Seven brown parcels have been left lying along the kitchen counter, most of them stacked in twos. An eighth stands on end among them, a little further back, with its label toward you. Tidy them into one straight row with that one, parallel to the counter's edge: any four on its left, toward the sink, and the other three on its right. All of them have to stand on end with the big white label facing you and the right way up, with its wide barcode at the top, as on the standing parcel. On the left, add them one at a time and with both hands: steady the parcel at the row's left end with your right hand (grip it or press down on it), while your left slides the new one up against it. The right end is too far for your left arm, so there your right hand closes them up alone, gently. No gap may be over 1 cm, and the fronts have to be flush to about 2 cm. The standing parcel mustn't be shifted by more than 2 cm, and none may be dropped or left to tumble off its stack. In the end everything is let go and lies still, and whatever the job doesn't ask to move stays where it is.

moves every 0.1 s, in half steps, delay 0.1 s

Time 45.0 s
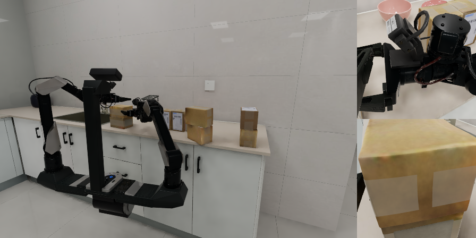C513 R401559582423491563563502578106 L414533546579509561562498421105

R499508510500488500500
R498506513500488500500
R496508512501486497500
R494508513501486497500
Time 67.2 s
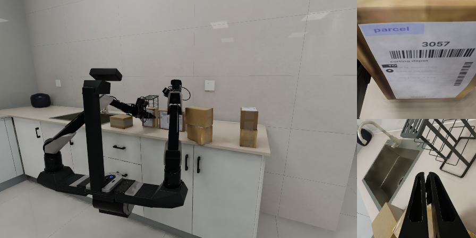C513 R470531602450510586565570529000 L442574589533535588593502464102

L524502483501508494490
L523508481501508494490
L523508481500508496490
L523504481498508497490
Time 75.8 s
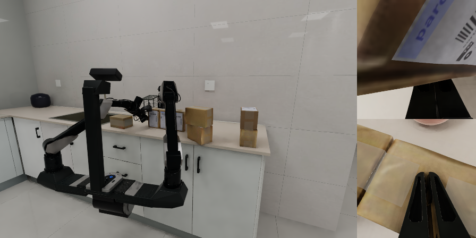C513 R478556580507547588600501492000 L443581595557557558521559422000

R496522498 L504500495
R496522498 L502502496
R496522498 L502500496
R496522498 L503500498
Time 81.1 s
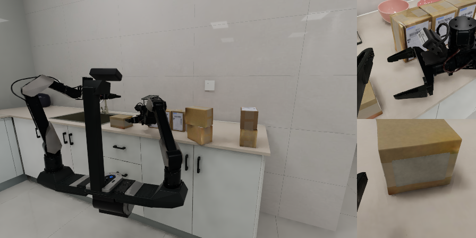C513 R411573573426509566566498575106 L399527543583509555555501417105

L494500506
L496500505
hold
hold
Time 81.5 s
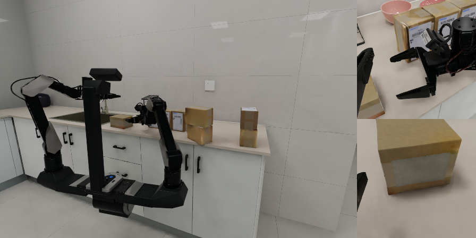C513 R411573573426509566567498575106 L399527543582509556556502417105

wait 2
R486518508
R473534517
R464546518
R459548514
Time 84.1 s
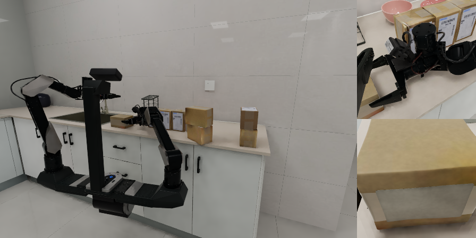C513 R397579587414508550550499587106 L399527543582509556556502417105

R480512503497492499500
R479512501497492499500
R485510498500496500460
R490510495500498500460
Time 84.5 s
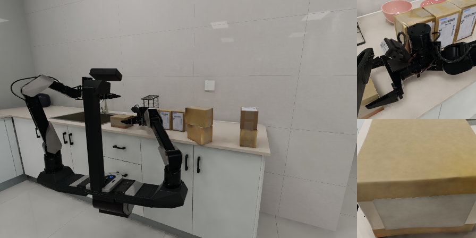C513 R395579588412508547547500588098 L399527543582509556556502417105

R491510494497498499465
R491512494497498499466
R491508494499498498466
R491508494
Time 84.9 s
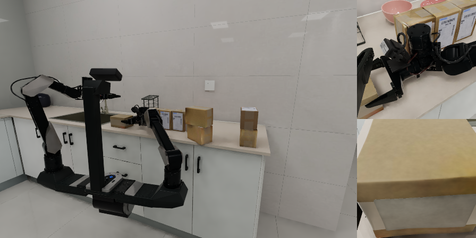C513 R395579588412508547547500588097 L399527543582509556556502417105

R492508495
R495508496
R496508498
R499508498
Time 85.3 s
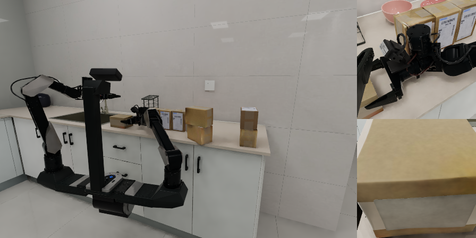C513 R394579588412508547547500588097 L399527543582509556556502417105

R499506498
R499506498
R500506500
R500506500
R500506500
R500506500
R500504500
R500504500
R500504500
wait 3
R500478500 L487496501497502492500
R499454498 L472494501492504484500
R500428488503494505490 L460490504491502477500
R500402477508490509490 L454486505490502473500
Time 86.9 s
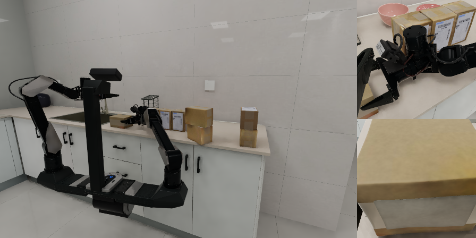C513 R394579587411512545545503589097 L395526544584503554554492416105

R503398479511492510490 L463490504494502478500
R510384478516492511490 L465494505493500481500
R513380471517490513490 L467492504489502479500
R514378470516490514490 L465490505489502479500
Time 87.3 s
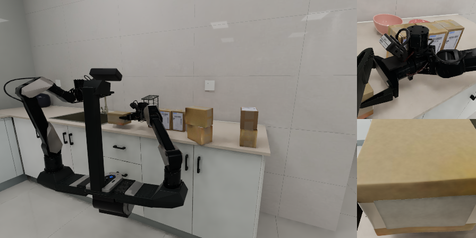C513 R393568581408508538538503592097 L388523544585492552549477416105

R519378467516486514490 L464492503491500477500
R524378466517484513490 L464496503491500477500
R530382469517486513490 L465498500489500479500
R538386467518484514490 L463494502488500477500
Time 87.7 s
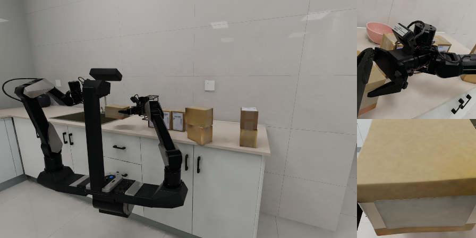C513 R395555575404502527527502596097 L381521545584482552543462418105

R543388464519480516490 L460490499488502477500
R542400469518482514490 L464490499491500482500
R545406470517482516490 L467490499494500483500
R547406462515478517490 L469484496494502483500
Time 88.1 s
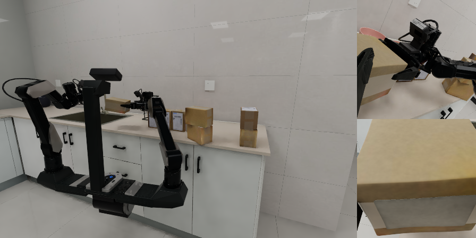C513 R400543568401493511511500599097 L374518544581473552535450420105

R542418469516484514490 L476490499495500489500
R539416469517490513490 L488498500
R537410461517490516490
R538404455519490516490
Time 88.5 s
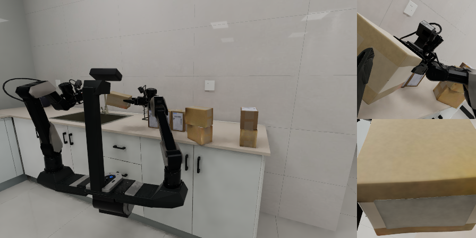C513 R405533562401485499500498600097 L371517544580470553532447422105

R538402455521492515490
R538402455521496515490
R535404455523496514490
R536406452522496512490
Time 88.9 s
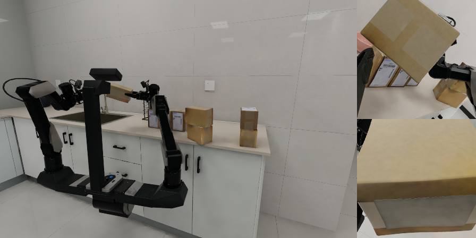C513 R410521555403477492494492600097 L371517544580470553532447422105

R534414453522498512490
R532422457522500512490
R528432462520500509490
R523448472516500507490
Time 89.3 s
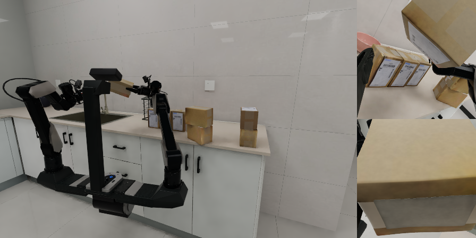C513 R413512550404473488492486599097 L371517544580470553532447422105

R524452474516500507490
R523454472516502507490
R520460476513502506490
R520460476510500505490
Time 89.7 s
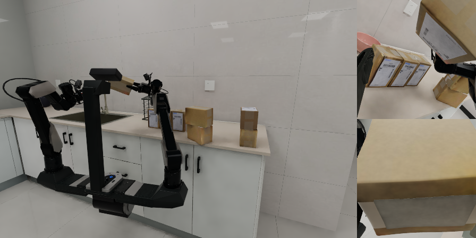C513 R414509547405472486491483598097 L371517544580470553532447422105

R520458476513502506490
R520460476516502507490
R520460476513502506490
R519462477513502506490
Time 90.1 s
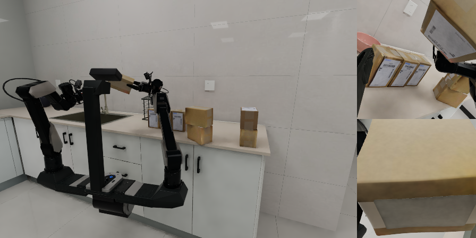C513 R415506545406471485491480598097 L371517544580470553532447422105

R517468482510502505490
R516468483509502504490
R515470486509502504490
R515472486509502504490
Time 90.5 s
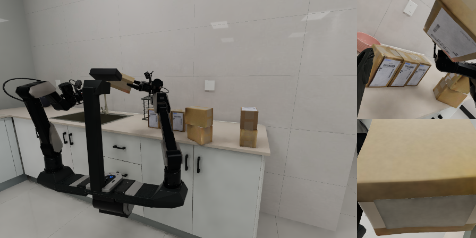C513 R416505545406471485490480597097 L371517544580470553532447422105

R515474486509502504490
R512480488507502503490
R506484491
R501490494
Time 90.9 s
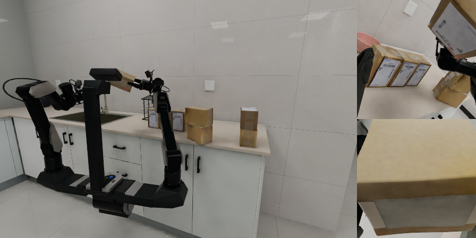C513 R417502543406470484491476597097 L371517544580470553532447422105

hold
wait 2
R503502508492502498490 L514506503504498507500
R503502517482502494490 L526514505508496514500
R506506522471504492490 L543524504511494521500
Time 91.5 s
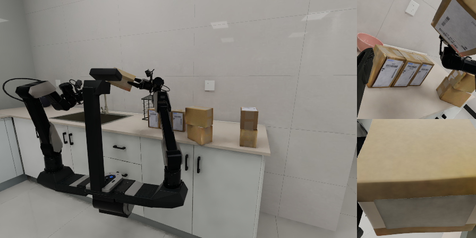C513 R418503545405470487492482598097 L373519544580472553536451420105

R509510523466506491490 L554528504512492528500
R512512519463506490490 L559532501512494530500
R513512518463506490490 L558532499513494532500
R512514516461506491490 L556534499511494533500
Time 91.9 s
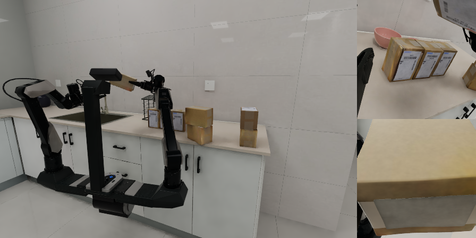C513 R419506549403475497495507600097 L382525546580484558552469420105

R511514517463506493490 L554534497508494532500
R509516518463506493490 L553534495510494531500
R509518518463508493490 L553534495511494533500
R507516519462508495490 L551534495509494534500
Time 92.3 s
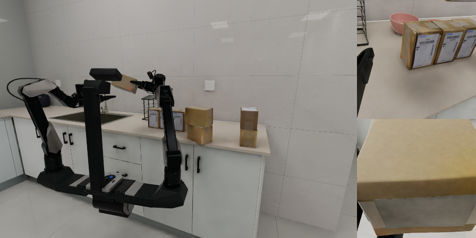C513 R421509554402481508501535594097 L391532547577498563563489423105

R507514519462508495490 L550532493511494533500
R506516522464510494490 L550528490513494532500
R506512522465510496490 L552532489513494532500
R504510518466512495490 L551530487513494532500
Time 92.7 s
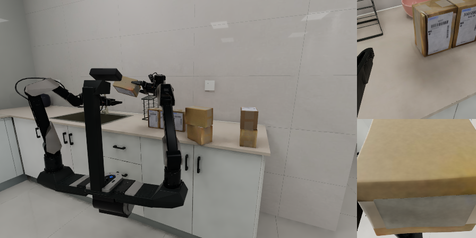C513 R422513558403488520509559580097 L400538546571509570569511428105

R504512518466512495490 L552530485513494532500
R503512517466512495490 L551526483516496533500
R503514517466514495490 L552526482516496533500
R502520515467516492490 L551524483517496532500
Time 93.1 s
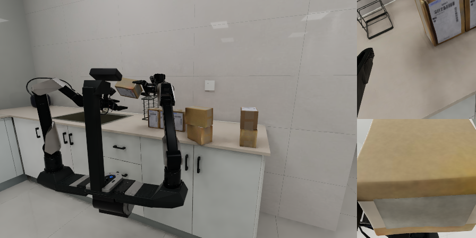C513 R423516563405499532520576562097 L408544545563517576568535435105

R503524512467516492490 L551524483517496532500
R501528506469516491490 L549524484517496532500
R503530505470518490490 L547522485519496531500
R507540503470518490490 L544522492519494531500
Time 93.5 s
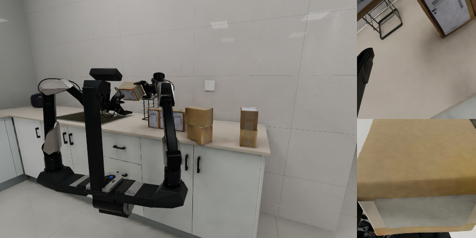C513 R425522565412515544534586539097 L416548543555520581560558445105

R508544502471520492490 L542522495519492531500
R512554500467518492490 L535518504518492529500
R514556496466516495490 L531516509517492527500
R515558498466516495490 L523512514514490522500
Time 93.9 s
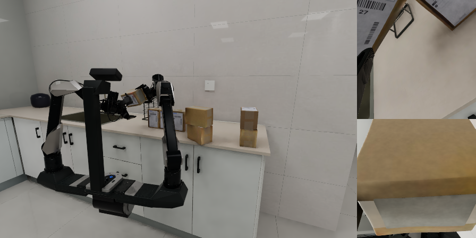C513 R429533566420530552542590513097 L421552544545520587549576457105

R520562497466514495490 L519510512511492517500
R520560497465512496490 L513504506505496509500
R520558497466512498490 L507500500
R513540502478508499490 L503498498
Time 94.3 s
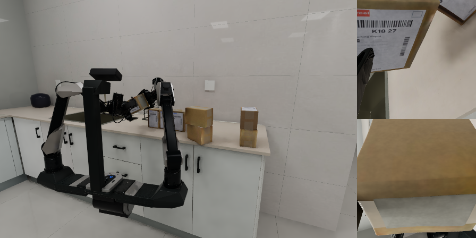C513 R432544565427545551546588487097 L424554546540520590545581462105

R510534501483508499490 L502498496
R511530498481508500490 L502498496
R510530496483506499490 L502498496
R509526499486504500490 L502498496
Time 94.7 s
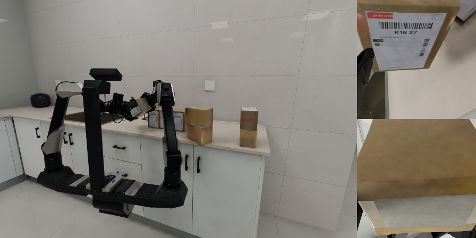C513 R435550565431553549546585473097 L424554546540520590545581462105

R504518500491502501490
R503514501493502500490
R504516500491502501490
R504516500491504501490
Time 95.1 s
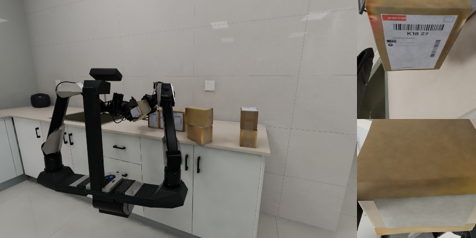C513 R436553564432556548546583468097 L424554546540520590545581462105

R507516500490504499490
R503518498490502499490
R501508502
R499506503
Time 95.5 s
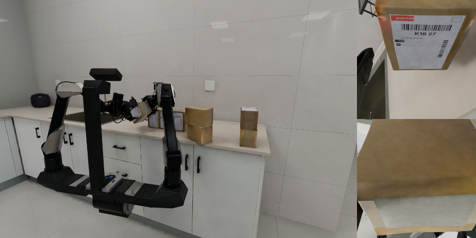C513 R437555564433559546546581462097 L424554546540519590545581462105

hold
hold
hold
L497508507507496500500
L494516513515492498500
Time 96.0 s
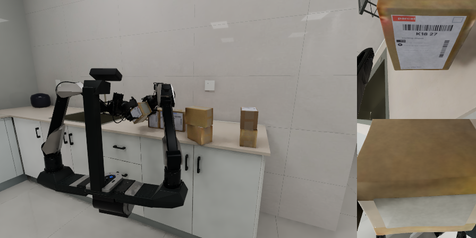C513 R437555564434559546545581462097 L424552546539517591546582465105

L492532517517490497500
L491542520515488498500
L489538521515488498500
L489534521515488498500
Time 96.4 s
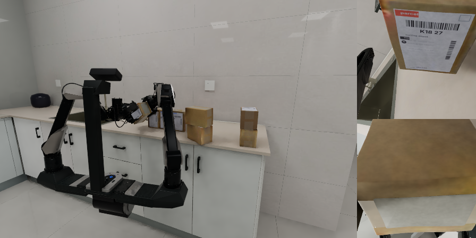C513 R437556564433559546545581462097 L423557549533504594551583479105

L491528520512490500500
L497522521507494500500
L505516530
L510512539
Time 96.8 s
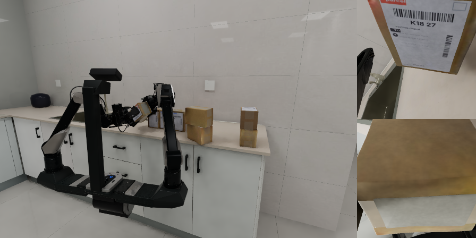C513 R437556564433559546545581462097 L423561552529498596552584486105

L506502536
L497494530
L494490520
L491486515
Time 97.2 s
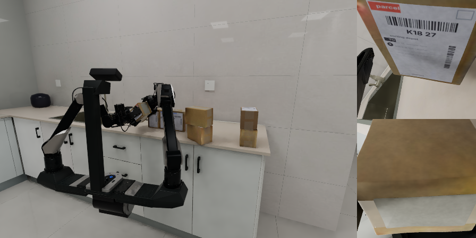C513 R437556564433559546545581462097 L424560557528498596551585487105

L493486511
L490486511
L493488511496502498500
L493492511493502500500
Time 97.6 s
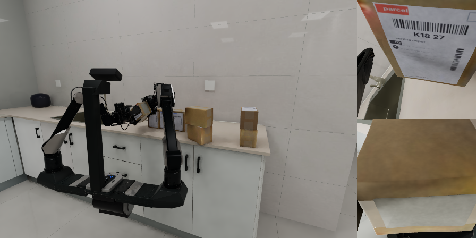C513 R437555564433558546545581463097 L423559558530499595551585485105

L494492513493504500500
L494492513491504501500
L495492515489504502500
L496490517491506501500
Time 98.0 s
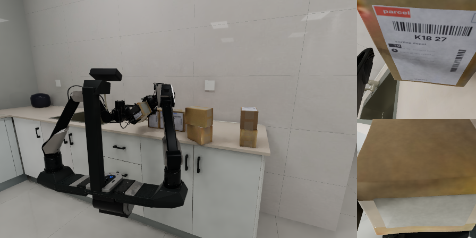C513 R437555564433558546545581463097 L424559559534507594548585476105

L497492518491506501500
L498494523488504500500
L495492519493502500500
L494492513
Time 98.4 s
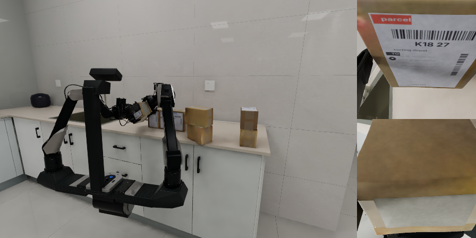C513 R437555565433558546545581463097 L425560562539514591544584468105

L494492509
L494494509
L494494506
L494494506
L494494506
L494494506
L496494505
L496496505
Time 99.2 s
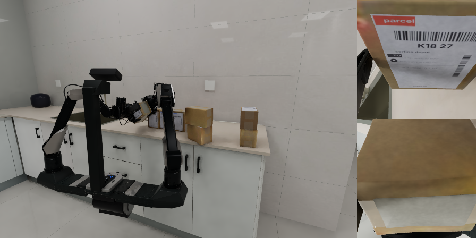C513 R437555565433558546545582463096 L424559562539514591545584468106

L497496502
L497496502
L497498502
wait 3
L501500506497500499500
L505504511496502500500
L507504515
L509504515497502502500
L509506515495502503500
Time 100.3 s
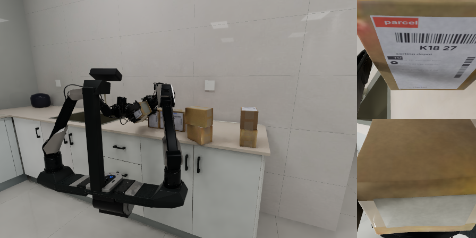C513 R438555565433558547545582463096 L425560564539517590544583466106

R498502497 L508506514
R498502497 L505504509497502499460
R498502497 L503502505499502498460
R498502497 L500498504502500499464
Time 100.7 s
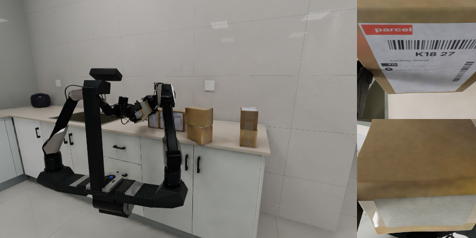C513 R438555565434558547545581463096 L426561565540519590542583463097

R496502498 L500496504502500499466
R496502498 L500496504501500497466
R496502498 L500496504501500497466
R498500497 L499496503
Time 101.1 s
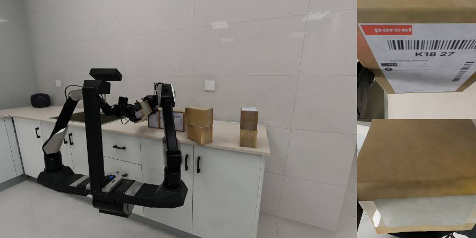C513 R438555565434558547545581463096 L426561565541519589542583463096

R498500497 L499496503
R496502498
R496502498
R496502498
R498500497
R496500498
R496500498
R496500498
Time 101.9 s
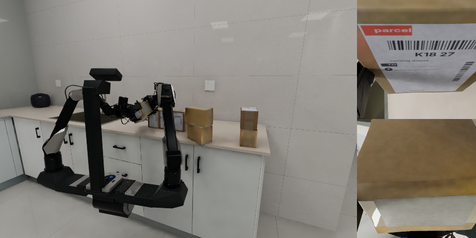C513 R438554565434558547545582463096 L426561566541518589543583463096

R496502498
R496502498
R496502498
R496502498
R496502498498500501514
R496502498498500501511
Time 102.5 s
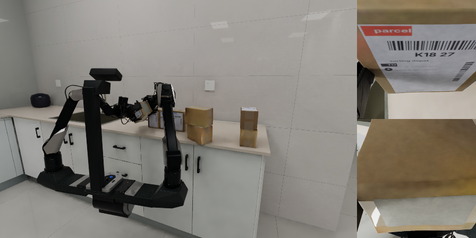C513 R438554565433558547544582463097 L426561566541518589543583464096

R496504498500498500508
R504502502 L504500495
R505502504 L506500494
R505502504 L506500494
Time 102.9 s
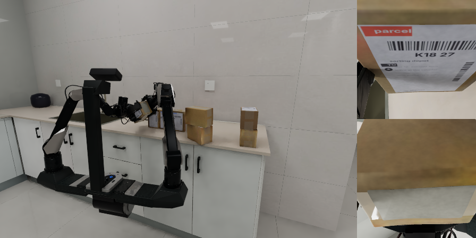C513 R437555564433558546545581463106 L425561567540518590543583464096

R505500504 L506500494
R519486493 L506500494
R535472481 L506500494
R547462473 L489492497493498497490
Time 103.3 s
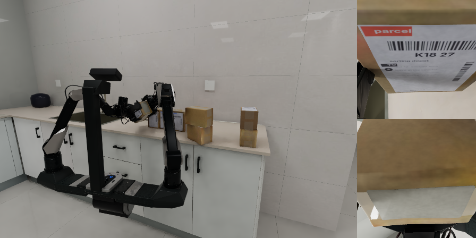C513 R438554562432558545545581463106 L427561565541518589543582463096

R551454476 L467488504486492492490
R544464484509504495460 L449474513479490485490
R536474494513504490460 L438460522476486477490
R517470501523498488460 L453474520477496479490
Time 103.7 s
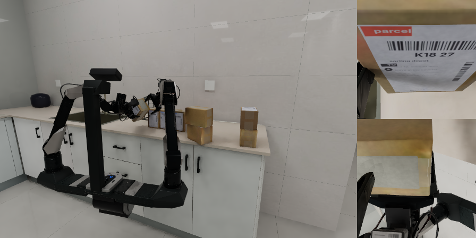C513 R446550557435561545548579463073 L418554568537523590558570459096

R511468503530494484460 L465490524477500479490
R510468505534492479460 L466500544479494478490
R507466507534490479460 L468502555484490477490
R505466511535488481471 L483518560484488477490
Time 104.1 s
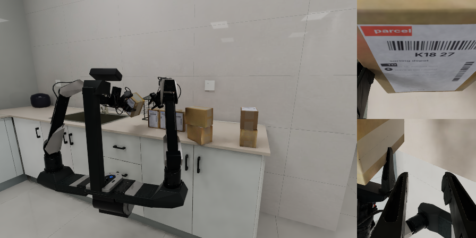C513 R449548557440562551562576480012 L410547577537524590574551456096

R505466516537488480489 L495538560480486479490
R504466521536488478500 L516560556478490480490
R503466524534486479500 L527570551478494480490
R502468529535488481500 L538578542476498480490
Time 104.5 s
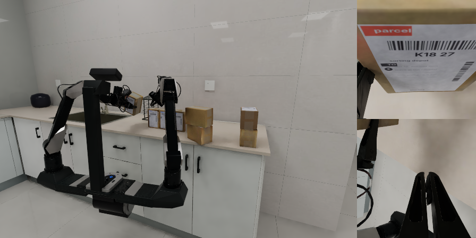C513 R450544559444560557574567502000 L410551589532525591588528461096

R504478533532490480500 L544584536476500480490
R500482523523494488500 L533564519482502490490
R501482528523494488500 L532564513483502492490
R503480536531492481500 L538566512480502487490
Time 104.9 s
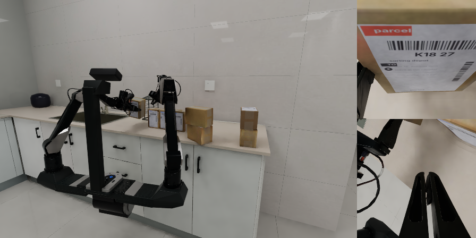C513 R451544563448558562581556516000 L415559596534529590592510462096

R506484548533494477500 L537576510482504490490
R507488552535496476500 L528582504485506498490
R510494557535496476500 L517580497488506503490
R510498555530496477500 L509574492491504505490
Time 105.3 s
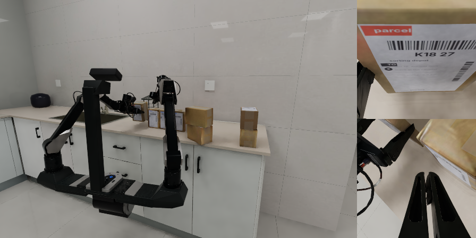C513 R453543571454554571589536530000 L419567599536531588593499462096

R508498540519498486500 L507562489493504507490
R508496535517500489500 L509550488493506507490
R508488535520498487500 L509534488494506506490
R509488534519498488500 L509528488494506506490
